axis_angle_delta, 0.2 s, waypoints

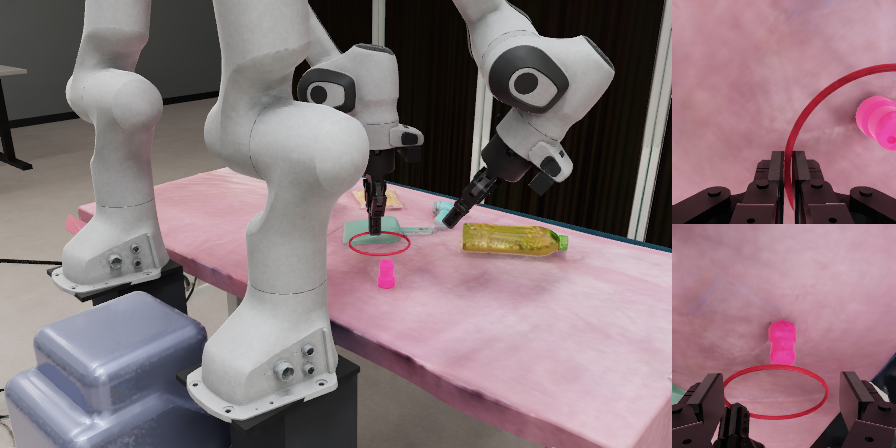R 335 -294 164, -19 54 -82, -94 -33 0, 60. L 329 -108 96, 0 -2 -100, -61 -79 1, 5. Camera -496 -880 517, 64 68 -35, 73 -69 -1

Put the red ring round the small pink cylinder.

right position: 0.0 0.0 0.0; rotation: -0.94 -0.14 -0.31 0.7; gripper: 6.0
left position: 0.6 -0.7 0.0; rotation: 0.66 0.28 0.70 1.6; gripper: 0.0
